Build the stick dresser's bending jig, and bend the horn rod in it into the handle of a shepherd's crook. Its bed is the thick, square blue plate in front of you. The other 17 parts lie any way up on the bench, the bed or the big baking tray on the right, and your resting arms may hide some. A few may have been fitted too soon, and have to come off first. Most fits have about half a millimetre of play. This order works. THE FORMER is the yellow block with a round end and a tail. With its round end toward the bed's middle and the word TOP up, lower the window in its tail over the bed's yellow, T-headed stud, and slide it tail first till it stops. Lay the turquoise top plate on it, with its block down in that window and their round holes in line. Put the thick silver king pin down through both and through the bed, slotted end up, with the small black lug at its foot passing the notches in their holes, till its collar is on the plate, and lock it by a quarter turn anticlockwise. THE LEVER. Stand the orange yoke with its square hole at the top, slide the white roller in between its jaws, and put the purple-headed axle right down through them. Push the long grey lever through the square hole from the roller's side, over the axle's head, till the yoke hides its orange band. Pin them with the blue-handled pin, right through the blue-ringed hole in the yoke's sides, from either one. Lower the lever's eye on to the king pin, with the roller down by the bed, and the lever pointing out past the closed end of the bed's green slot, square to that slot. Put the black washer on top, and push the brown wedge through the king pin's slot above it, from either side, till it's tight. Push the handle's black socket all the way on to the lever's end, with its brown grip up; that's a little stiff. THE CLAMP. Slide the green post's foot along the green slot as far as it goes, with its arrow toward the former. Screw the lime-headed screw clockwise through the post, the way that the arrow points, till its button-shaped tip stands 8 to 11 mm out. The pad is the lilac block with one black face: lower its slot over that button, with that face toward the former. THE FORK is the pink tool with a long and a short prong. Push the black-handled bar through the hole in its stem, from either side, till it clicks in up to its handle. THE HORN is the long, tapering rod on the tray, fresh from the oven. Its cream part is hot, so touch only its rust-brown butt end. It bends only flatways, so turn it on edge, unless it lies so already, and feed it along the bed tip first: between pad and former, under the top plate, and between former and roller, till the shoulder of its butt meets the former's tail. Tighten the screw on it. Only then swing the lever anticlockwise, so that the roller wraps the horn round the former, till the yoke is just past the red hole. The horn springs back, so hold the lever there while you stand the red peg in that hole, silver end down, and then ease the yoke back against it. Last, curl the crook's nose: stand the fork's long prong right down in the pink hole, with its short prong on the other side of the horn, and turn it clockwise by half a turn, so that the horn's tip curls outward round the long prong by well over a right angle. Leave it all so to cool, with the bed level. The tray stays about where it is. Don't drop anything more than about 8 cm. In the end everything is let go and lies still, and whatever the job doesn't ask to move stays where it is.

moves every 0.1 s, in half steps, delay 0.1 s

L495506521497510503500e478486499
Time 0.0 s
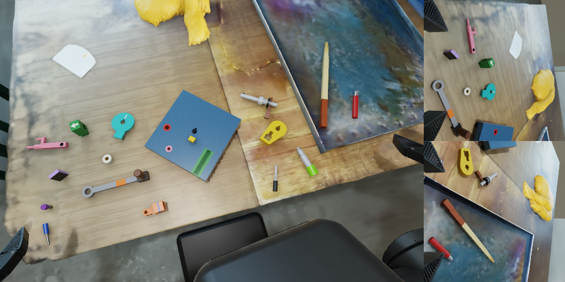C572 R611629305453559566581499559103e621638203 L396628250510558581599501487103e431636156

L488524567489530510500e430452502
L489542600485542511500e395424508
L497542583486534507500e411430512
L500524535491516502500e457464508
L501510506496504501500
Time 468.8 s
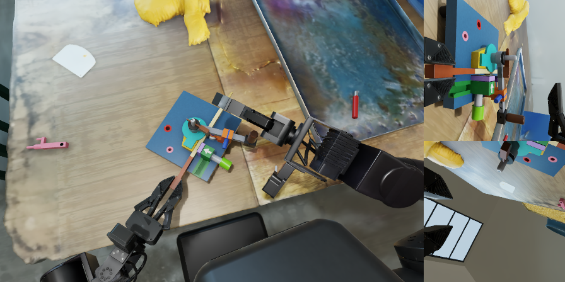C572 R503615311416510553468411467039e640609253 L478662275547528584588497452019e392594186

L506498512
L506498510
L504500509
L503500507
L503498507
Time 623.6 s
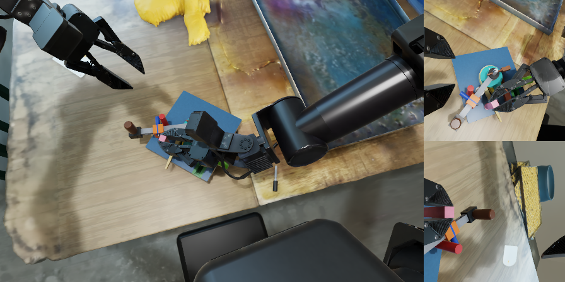C572 R468645297419551528532500595016e590565297 L459613323547588498435533431036e410569246

hold
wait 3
R500500500500500500522
R500500500500500500522
R498500500500500502519
R498500500500500502508
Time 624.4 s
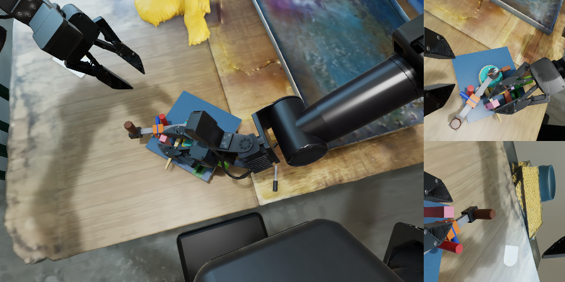C572 R468645297419551528532500595035e590565297 L459613323547588498435533431036e410569246

hold
hold
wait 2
R501492502
R500484500
R500470498
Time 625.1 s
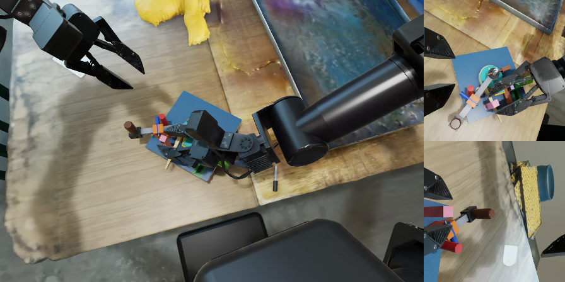C572 R468644297419551528533500594037e591564296 L459613323547588498435533431036e410569246

R499460498
R496454499
R497454497
R499470496
R499486498
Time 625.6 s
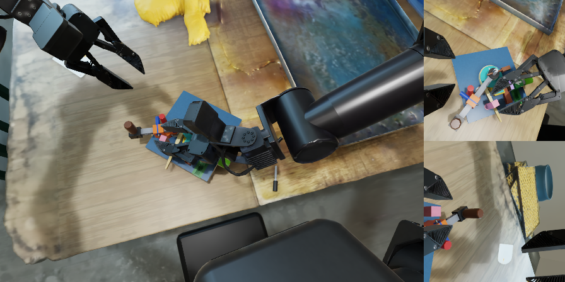C572 R468635297418551528533500594037e593559294 L459613323547588498435533431036e410569246

hold
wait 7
R502498500502496500500e503496497
R512492503508488502500e516488491
R528486511513480505500e537480482
R545484510517474506500e551476473
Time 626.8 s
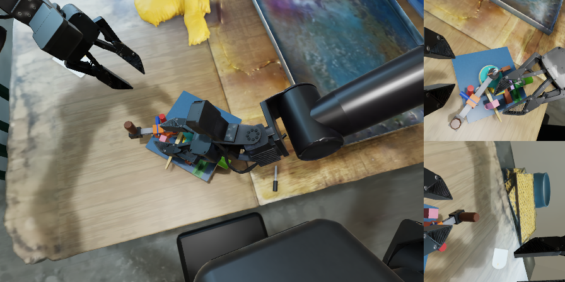C572 R470633296415548522523496597037e597556292 L459613323547588498435533431036e410569246

R561488504520468503500e559474467
R570494492519466498500e560476463
R571500488515470497500e556480464
R561504485511476496500e544486469
R541506491507486497500e529492480
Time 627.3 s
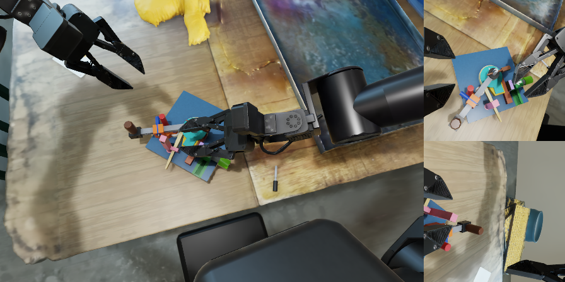C572 R485632292411546502493482598037e608551285 L459613323547588498435533431036e410569246

R517502498e512498491
R506502501
hold
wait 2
R501502494500496498500e498496500
R507510479505486495500e492490500
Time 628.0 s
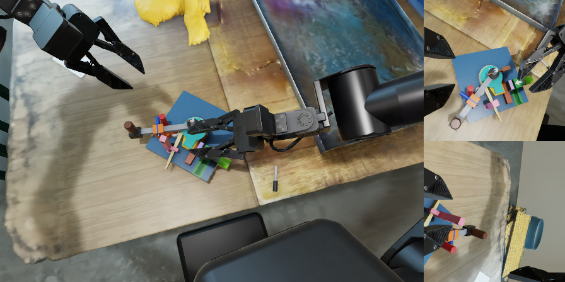C572 R487632291412547500490482598037e610550283 L459613323547588498435533431036e410569246

R513524460513472489500e484484500
R527540445520462484500e477480501
R544554436523452479500e471474499
R565568433525444471500e467470499
R587578442528440468500e464468498
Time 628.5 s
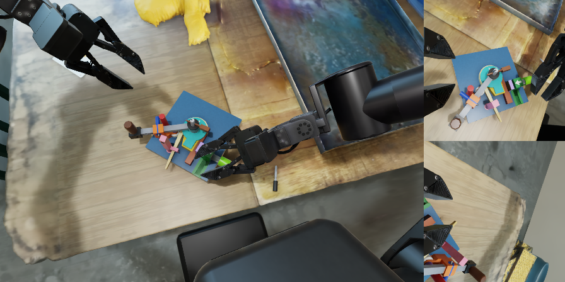C572 R496644275425562476450471581037e605545283 L459613323547588498435533431036e410569246

R609582456529440464500e462466495
R629582475528440457500e463466493
R637572495526442457500e463468491
R638560516526448457500e463470491
R631546528524456460500e467472490
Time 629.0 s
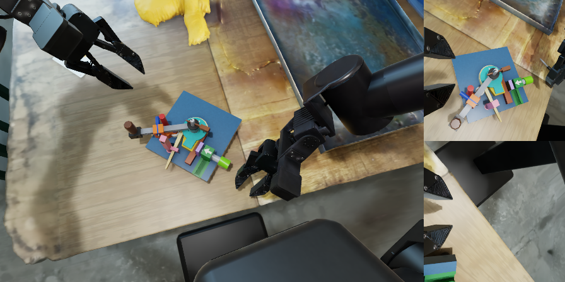C572 R529663268471589466408483534037e597538282 L459613323547588498435533431036e410569246

R615530535520462466500e474476490
R589518533517472473500e479482491
R550508524510484484500e487490495
R520502511503496495500e495496497
R505500505
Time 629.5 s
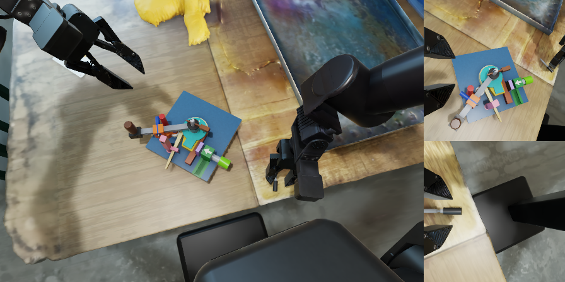C572 R548668274496596473401499513037e592534280 L459613323547588498435533431036e410569246

R501500504
hold
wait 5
R500508498
R499514496
R500516492
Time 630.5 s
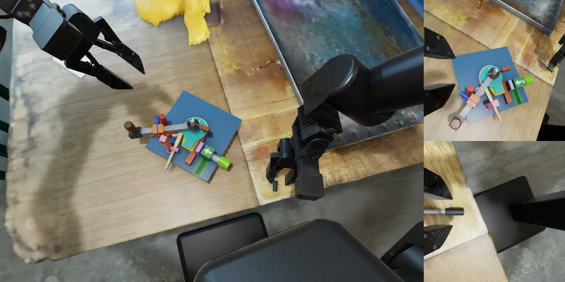C572 R548669275496596473401499513037e591534281 L459613323547588498435533431036e410569246

R500516490
R500510492
R500510492
R498510491
R498510489
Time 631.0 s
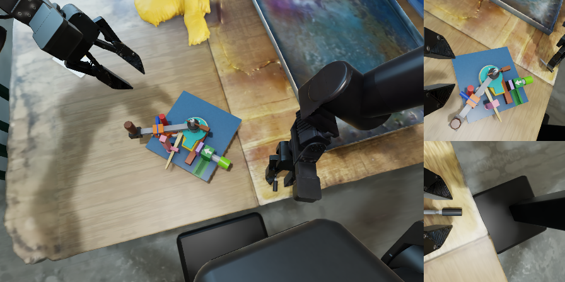C572 R548672274496596473401499514037e590536282 L459613323547588498435533431036e410569246

R500510492
R499510494498500500500
R499510494
R499508496
R499506496
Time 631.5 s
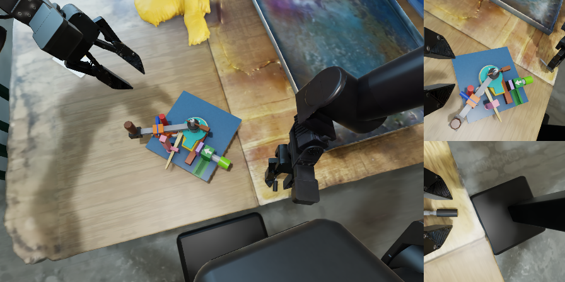C572 R548674272496596473401500514037e589537284 L459613323547588498435533431036e410569246

R497506495
R497506495
R499506494
R499506496
R499506494
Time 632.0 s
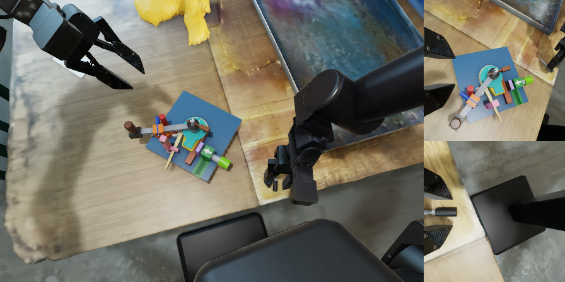C572 R548675272496596473401500514037e589538285 L459613323547588498435533431036e410569246

R499504496
R499502496
R499504496498500500500
R499506496
R499506496
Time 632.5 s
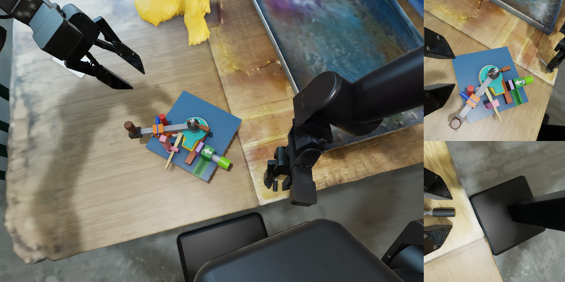C572 R548676271496596472401500514037e588539285 L459613323547588498435533431036e410569246

R499504498
R499504498
R499504498
R499504498
hold
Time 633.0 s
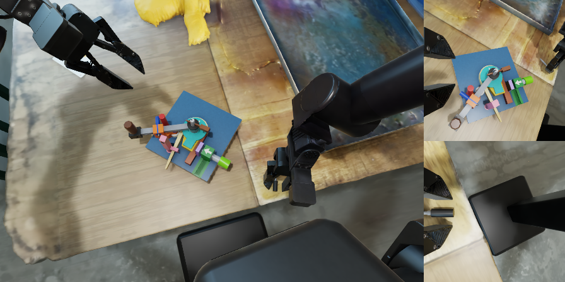C572 R548677271496596472401500514037e588539286 L459613323547588498435533431036e410569246

hold
hold
hold
R499500498500500502463
R499500498500500502463
R500500498498500500473
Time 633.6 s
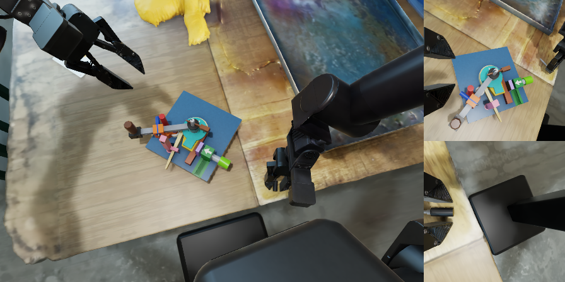C572 R548677271496596472401500513012e588540286 L459613323547588498435533431036e410569246

R500498500500502500489
R502498500500502500488
R502498500500500500488
hold
hold
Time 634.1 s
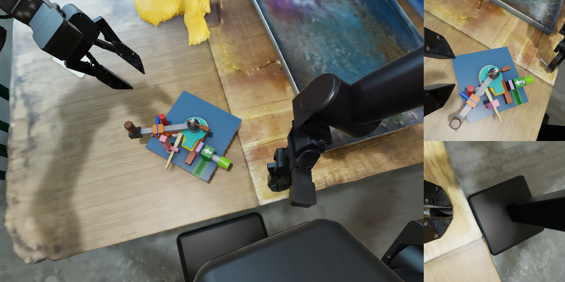C572 R548677271496596471401500514013e589539285 L459613323547588498435533431036e410569246

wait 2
R500492502
R500484502
R500460502
R500438498
R498430501
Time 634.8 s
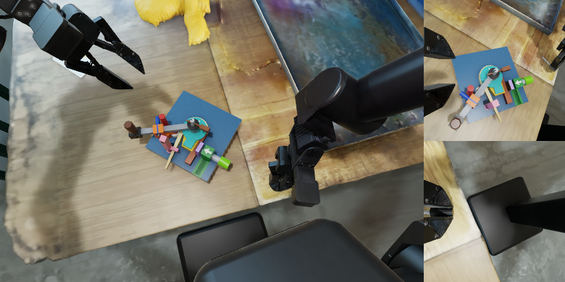C572 R548670271496596471401500513013e591535281 L459613323547588498435533431036e410569246

R497430503
R499430504
R499428504
R497430503
R497430503
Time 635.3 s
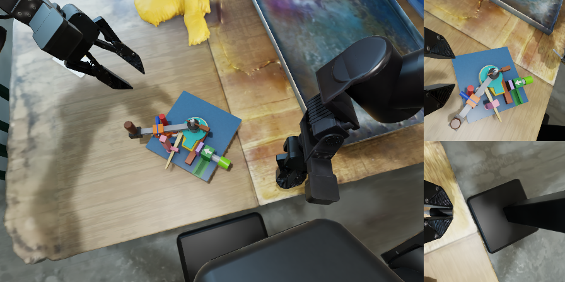C572 R548652271496596471401500513013e596526270 L459613323547588498435533431036e410569246

R498458501
R497486505
hold
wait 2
R480500499501502506490e507504504
R426502501507500522490e519518515
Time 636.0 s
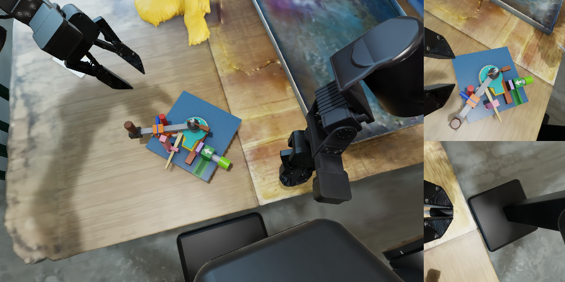C572 R547647271494596472401498514013e599524266 L459613323547588498435533431036e410569246

R365494499513500540490e532534528
R328472497516500553490e542546532
R326448498517502559490e546552531
R354436501514504553490e542546524
R410450499509502533490e525532516
